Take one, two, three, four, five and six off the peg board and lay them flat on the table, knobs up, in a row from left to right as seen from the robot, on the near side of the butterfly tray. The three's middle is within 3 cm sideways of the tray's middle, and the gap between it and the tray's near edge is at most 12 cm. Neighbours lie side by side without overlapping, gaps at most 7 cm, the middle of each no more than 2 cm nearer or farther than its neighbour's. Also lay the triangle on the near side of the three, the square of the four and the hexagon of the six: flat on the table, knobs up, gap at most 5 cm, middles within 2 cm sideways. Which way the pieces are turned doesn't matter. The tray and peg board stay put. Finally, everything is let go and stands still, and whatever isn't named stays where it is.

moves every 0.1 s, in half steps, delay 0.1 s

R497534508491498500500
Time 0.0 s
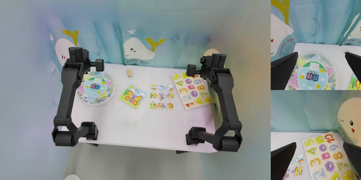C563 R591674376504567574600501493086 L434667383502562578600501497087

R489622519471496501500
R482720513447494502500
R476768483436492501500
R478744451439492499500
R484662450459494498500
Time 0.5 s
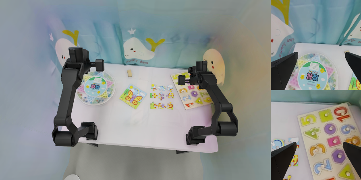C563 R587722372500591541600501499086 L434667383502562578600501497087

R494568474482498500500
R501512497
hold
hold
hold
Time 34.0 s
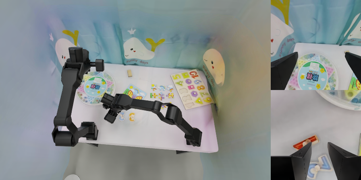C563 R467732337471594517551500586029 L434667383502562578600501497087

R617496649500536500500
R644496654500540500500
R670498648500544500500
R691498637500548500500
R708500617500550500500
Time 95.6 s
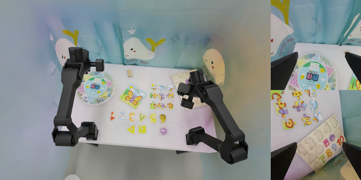C563 R574694348498588548531455584084 L434667383502562578600501497087

hold
hold
hold
hold
hold
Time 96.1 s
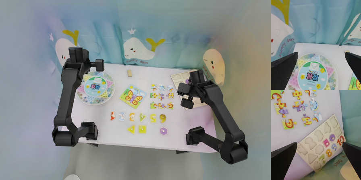C563 R574694348498588548531455584084 L434667383502562578600501497087

hold
hold
hold
hold
hold
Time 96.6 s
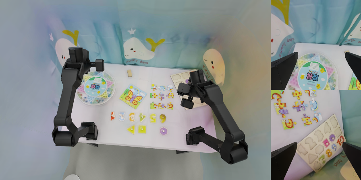C563 R574694348498588548531455584084 L434667383502562578600501497087

done
